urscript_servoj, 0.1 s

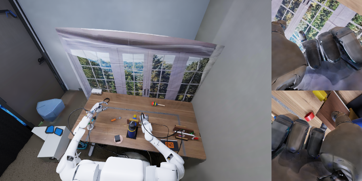R joints -36 -35 -46 -123 -76 -37 63, 527 -105 129, 2 -9 -100, -99 15 -3, 10, tips -40 -159 223, -38 -176 223, -17 -148 123, 4 -150 118, 19 -160 112. L joints 60 48 -2 -93 -18 -18 -12, 598 266 302, 29 -89 -34, 95 31 -1, 31, tips -69 139 224, -69 180 224, -34 144 124, -13 145 122, 3 152 113. Camera -98 -29 1280, 69 1 -72, 5 -100 4
servoj([-0.6340, -0.6086, -0.7968, -2.1444, -1.3326, -0.6496, 1.1004]) # right
rq_move(229) # right
set_thumb([-0.040, -0.159, 0.223]) # right
set_index([-0.038, -0.176, 0.223]) # right
set_middle([-0.017, -0.148, 0.123]) # right
set_ring([0.004, -0.150, 0.118]) # right
set_little([0.019, -0.160, 0.112]) # right
servoj([1.0402, 0.8363, -0.0407, -1.6186, -0.3193, -0.3192, -0.2091]) # left
rq_move(170) # left
set_thumb([-0.069, 0.139, 0.224]) # left
set_index([-0.069, 0.180, 0.224]) # left
set_middle([-0.034, 0.144, 0.124]) # left
set_ring([-0.013, 0.145, 0.122]) # left
set_little([0.003, 0.152, 0.113]) # left

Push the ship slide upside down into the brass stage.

servoj([-0.6099, -0.6007, -0.8306, -2.1305, -1.3388, -0.6676, 1.1059]) # right
rq_move(255) # right
set_index([-0.038, -0.175, 0.222]) # right
rq_move(163) # left
